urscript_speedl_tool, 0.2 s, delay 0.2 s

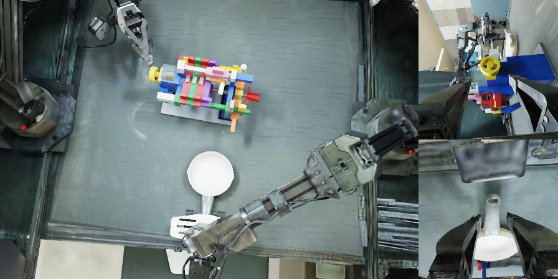R -9 996 35, 0 97 25, -100 -2 9, 36. L -152 901 424, 34 1 -94, 2 100 2, 54. Camera 1031, 0 97 23, 100 0 0

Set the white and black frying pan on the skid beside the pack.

speedl(in_tool([0.003, -0.003, 0.003, 0.00, 0.00, 0.00]), a=5) # right
rq_move(106) # right
speedl(in_tool([0.000, 0.000, 0.000, 0.00, 0.00, 0.00]), a=5) # left
rq_move(34) # left
